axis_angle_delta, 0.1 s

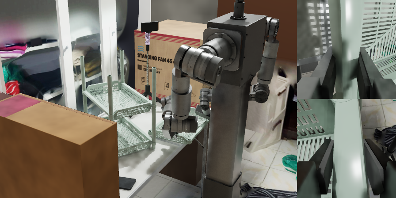R 291 -464 40, 18 -73 -66, -98 -5 -20, 23. L 346 -118 63, -1 -49 -87, 5 -87 49, 14. Camera -547 1565 1097, 50 -77 -39, -84 -54 0

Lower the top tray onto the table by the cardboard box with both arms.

right position: -0.1 0.1 -0.3; rotation: 0.25 0.87 0.42 0.8; gripper: 1.8
left position: 0.0 0.1 -0.3; rotation: -0.17 0.81 0.56 0.4; gripper: 0.8
